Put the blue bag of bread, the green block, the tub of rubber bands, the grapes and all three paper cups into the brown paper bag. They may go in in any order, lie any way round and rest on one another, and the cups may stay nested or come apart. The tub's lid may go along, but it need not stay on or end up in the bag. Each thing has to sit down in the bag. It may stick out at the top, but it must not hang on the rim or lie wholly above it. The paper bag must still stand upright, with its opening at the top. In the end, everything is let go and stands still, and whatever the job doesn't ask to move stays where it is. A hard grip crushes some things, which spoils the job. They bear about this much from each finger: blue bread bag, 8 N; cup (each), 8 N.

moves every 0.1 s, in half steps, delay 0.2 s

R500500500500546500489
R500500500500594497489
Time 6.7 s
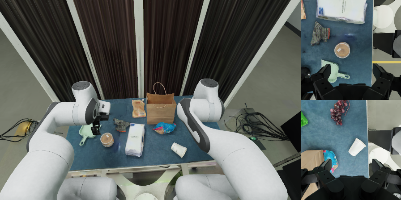C551 R564696363500600498499498400085e564611246 L435699360500600498504498400085e440611243

R500500500498606496492
R497500500500604497500
R498500499500604497500
R498498499498604496500
R497500497497604497500
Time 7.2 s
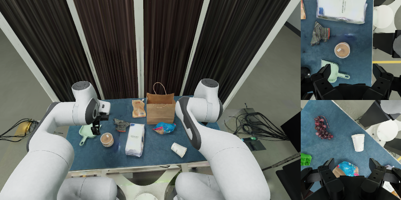C551 R564696363499600498422498437074e555612247 L435699360500600498504498400085e440611243

R497500500500606497500
R500498500500604497500
R496500499500604497500
R498500499498606499500
R498500499498604496500
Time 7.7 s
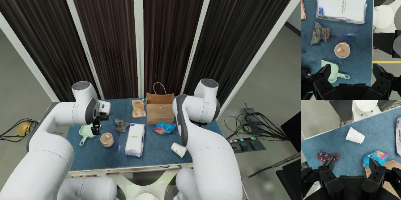C551 R564696363499600498406500533074e541614248 L435699360500600498504498400085e440611243

R519518503499564507500e408524542
R540540508501526517500e444504555
R542540510503512518500
R539538510503512518500
R536536507503514518500e505482552
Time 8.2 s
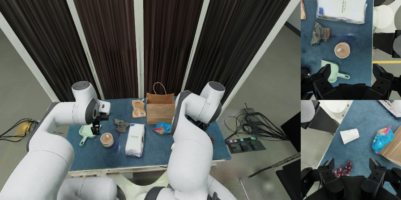C551 R569701364491600499444496582074e525618256 L435699360500600498504498400085e440611243

R543538503503512518500e497486558
R547540507503512518500
R540540508501516520500
R539538507500512518500
R546538505501512520500
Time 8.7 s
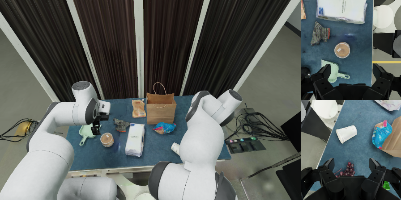C551 R580711365475597503456486589074e530612269 L435699360500600498504498400085e440611243

R546536508500514521500e558478564
R543536505500512518500e558482558
R544538507499512520500
R543538508499514520500
R543538505500512518500
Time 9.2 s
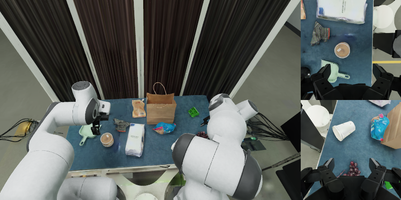C551 R591721365458591506471480594074e547605284 L435699360500600498504498400085e440611243

R549538505499510520500
R544538507496512523500
R540534506496510520500
R546538502496510520500
R543536505494512522500
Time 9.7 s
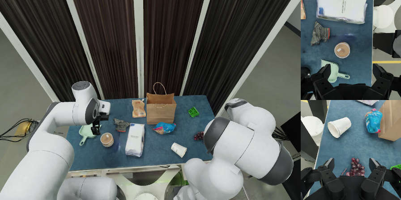C551 R602732367442581511487478597074e571605294 L435699360500600498504498400085e440611243

R537532506496510520500
R544536501496508520500
R544534504493508520500
R540534506493508520500
R547540501494508522500
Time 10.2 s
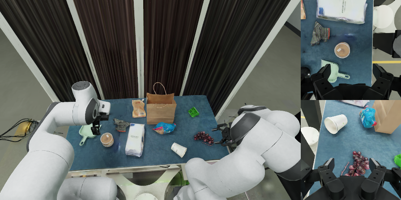C551 R613741367430570514501481598074e595612300 L435699360500600498504498400085e440611243

R548534502493508520500
R550534504493508520500
R541534504493506520500e557558528
R530528502493506518500e539550531
R525522508495504515500
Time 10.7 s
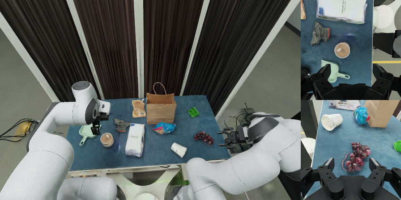C551 R625751368419556517512488598074e615626303 L435699360500600498504498400085e440611243

R519520506497504513500
R516514500496504510500
R506510502496502510500e509522521
R498510506495502509500e502520528
R496516507496502510500
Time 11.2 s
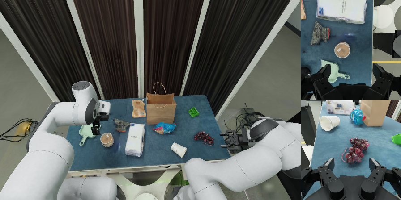C551 R630757368413546519517493598074e624636308 L435699360500600498504498400085e440611243

R496516505496504510500
R500512500495504512500
R500510503495504512500e505524525
R499506504498502506500e495516530
R500504503
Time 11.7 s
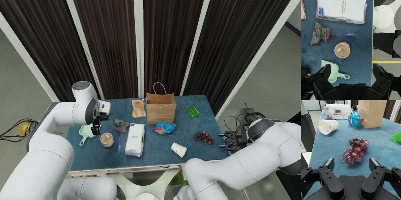C551 R628760369410539519521499598074e626641311 L435699360500600498504498400085e440611243

hold
hold
hold
hold
hold
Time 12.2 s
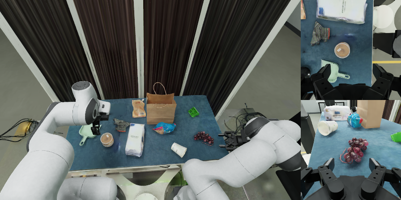C551 R628760369409538519521500598074e625642315 L435699360500600498504498400085e440611243

hold
R475516507
R453532515
R442536516
R454524510e482500530
R475508505e482496524
R482504503
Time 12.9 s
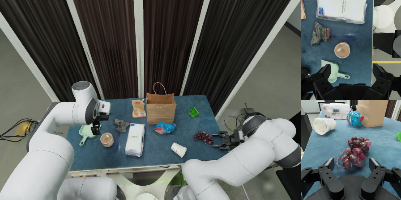C551 R619766372409537519521500598074e624643318 L435699360500600498504498400085e440611243

R486500504
R493502499
R496500499500500500460
R497500500500500500460e488500516
R499500502500500500460e488500516
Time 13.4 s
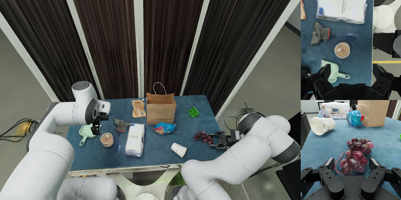C551 R615767373409538519521500598072e621642321 L435699360500600498504498400085e440611243

R497498500502500501460
R500496500502500501460
R504498495500500500460
R499478502501498498461
R492458509504496495461
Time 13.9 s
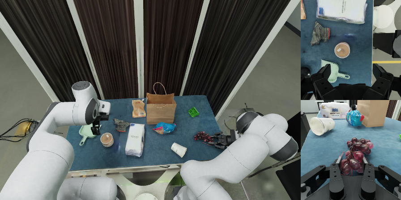C551 R615767373409537520521500598040e619641322 L435699360500600498504498400085e440611243

R482430524510492488461
R474420533516490485490
R465418549518486479490
R462422557521484476490e424436493
R460424561521484476490e424446493
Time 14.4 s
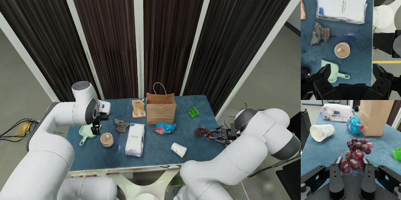C551 R611752379412544517514489598040e611631319 L435699360500600498504498400085e440611243

R460426561520482477490
R466428561518480479490
R469428560518480479490
R468424565517478480490
R469424563516478479490
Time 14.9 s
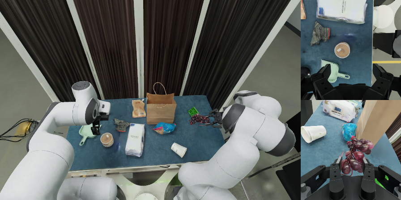C551 R601731396420559512491469595039e594618316 L435699360500600498504498400085e440611243

R470424562514478481490
R469424560514478481490
R464422556513476482490
R461420554513474482490
R458418548514474481490
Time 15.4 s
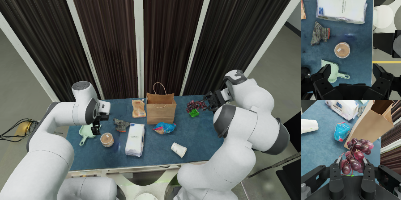C551 R592711413431572506465459584039e584613314 L435699360500600498504498400085e440611243

R455418546513476479490
R449424538513476479490
R449428535514474481490
R445436527514474481490
R441438523514474481490
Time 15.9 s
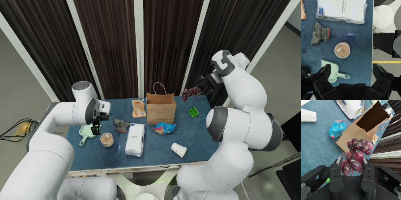C551 R580689425445583502438458566039e577611313 L435699360500600498504498400085e440611243

R434448515516476479490
R433456510517476478490
R434472503516478479490
R436480500514482481490
R456490499509488487490
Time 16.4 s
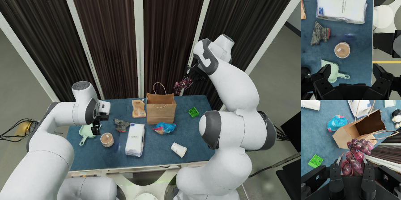C551 R564675430460592503418463544039e571609309 L435699360500600498504498400085e440611243

R454492495510488485490
R446494493513484482490
R444494491512486484490
R445498487510488485463
R452500488513486485463
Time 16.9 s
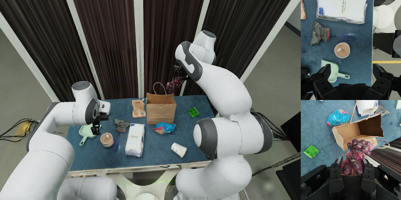C551 R549671430474596508408473527037e565606304 L435699360500600498504498400085e440611243

R448502487513486485463
R445500481512488484490
R455500488512488484490
R455502488510490485490
R472502489507494492490
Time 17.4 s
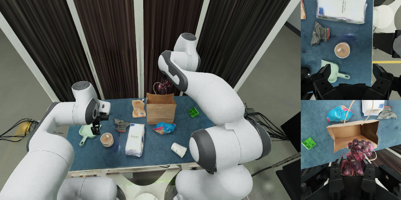C551 R533671425488598517402486511037e559605296 L435699360500600498504498400085e440611243

R482500493505496494490
R484500494507494492490
R474500491507494492490
R479500490505496494490
R490500496504496495490
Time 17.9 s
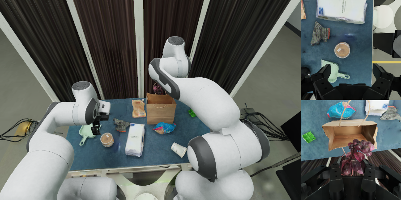C551 R525671423495597522400494503037e557604292 L435699360500600498504498400085e440611243

R490502496504498495490
R487500494504498495490
R487500494504496495490
R490500496
R496500499
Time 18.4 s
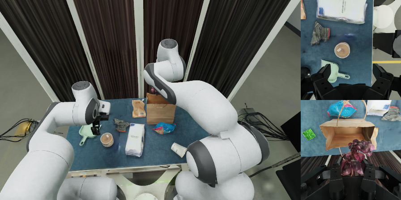C551 R521671421499597525400499500037e556604290 L435699360500600498504498400085e440611243

hold
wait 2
R497520503
R496542505
R498566506
R498572506498500499490
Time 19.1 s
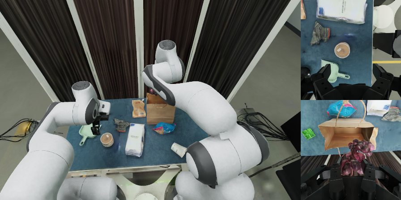C551 R520673421499597526400499499037e556604290 L435699360500600498504498400085e440611243

R500554503
R497552503
R500558503497500500490
R499560502
R499560504
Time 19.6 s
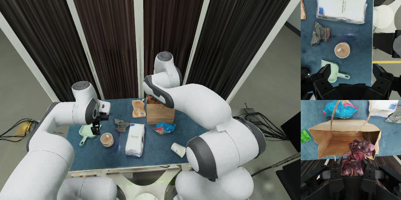C551 R520689421499597524400500499037e556605294 L435699360500600498504498400085e440611243

R500560503498500499490
R500558500
R499558507496500502490
R500560506494500500490
R500558503
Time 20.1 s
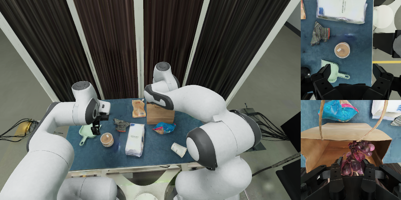C551 R519705422499598521400500498037e558606302 L435699360500600498504498400085e440611243

R498558506496500499490
R497560503493500499490
R497558503492500501490
R499558507492498501490
R499560504490498499490
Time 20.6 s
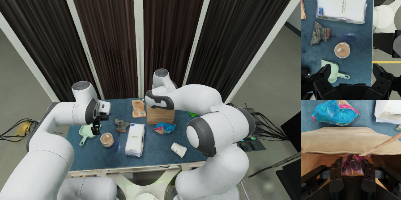C551 R519721422500599515400500498037e559610312 L435699360500600498504498400085e440611243

R496550502490500499490
R497538503494500500490e485516527
R500526503496500499490e480510514
R496524499
R500520503
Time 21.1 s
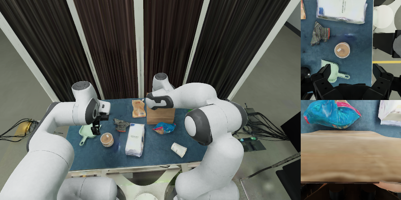C551 R519734422500600508400500498037e560614322 L435699360500600498504498400085e440611243

R505508507502500501526
R500502503502500501526
R498500499500500500526e485498495
R501500498500500500520e482498493
R498478499500500500511
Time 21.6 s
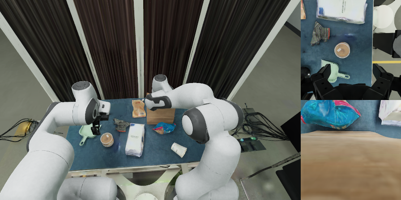C551 R519737422499600507400499498048e558615323 L435699360500600498504498400085e440611243

R500458500
R504426498
R498406496
R501394493
R504394490496498502500
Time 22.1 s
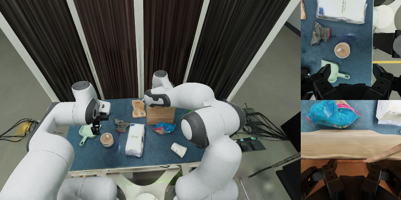C551 R518726423500600508400500498063e557612318 L435699360500600498504498400085e440611243

R508396488492498501500
R509394487490500499500
R514398515490500499500
R517404538489500501500
R511450533490500502500
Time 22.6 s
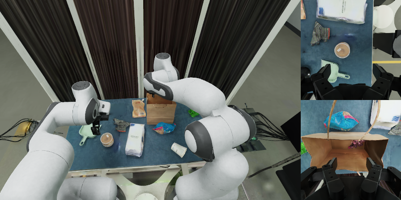C551 R521698421501600504400501498063e557608308 L435699360500600498504498400085e440611243

R501490511
R491510492
R493500496
R498496499
hold
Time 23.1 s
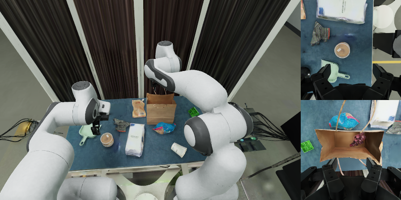C551 R523689426501600500400501498063e558609312 L435699360500600498504498400085e440611243

hold
hold
hold
hold
R523506498491508511522
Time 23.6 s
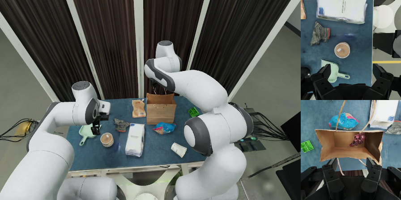C551 R522689425500600499400500498063e558609312 L435699360500600498504498400085e440611243

R549514495482516521522
R571518498479518527519
R562520496482520527511
R549520489483522525500
R555524489485522524500
